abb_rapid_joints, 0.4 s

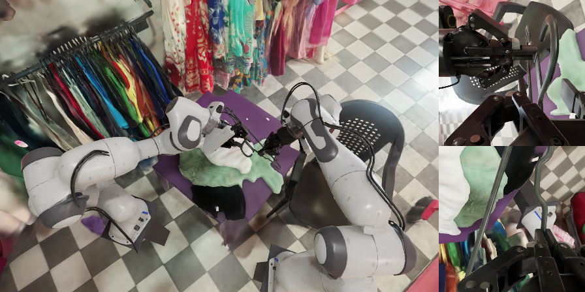R joints 34 -8 -17 -123 38 95 -88, 364 -122 339, -45 53 -71, -89 -20 41, 6. L joints -17 -22 -26 -138 -70 144 -26, 367 -44 383, 16 -74 -65, -43 54 -72, 44. Camera -97 -93 1292, 41 14 -90, 32 -95 0
T_ROB_R: MoveAbsJ [34.2,-7.8,-17.3,-123.1,38.3,94.9,-88.4], vmax, fine, tool0;
T_ROB_R: g_MoveTo 5.8;
T_ROB_L: MoveAbsJ [-16.6,-21.9,-26.4,-137.8,-69.9,144.5,-26.3], vmax, fine, tool0;
T_ROB_L: g_MoveTo 44.2;

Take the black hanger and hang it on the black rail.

T_ROB_R: MoveAbsJ [34.2,-7.8,-17.3,-123.2,38.3,94.9,-88.4], vmax, fine, tool0;
T_ROB_R: g_MoveTo 0.3;
T_ROB_L: MoveAbsJ [-16.3,-21.6,-26.9,-137.6,-71.7,144.8,-24.5], vmax, fine, tool0;
T_ROB_L: g_MoveTo 44.4;
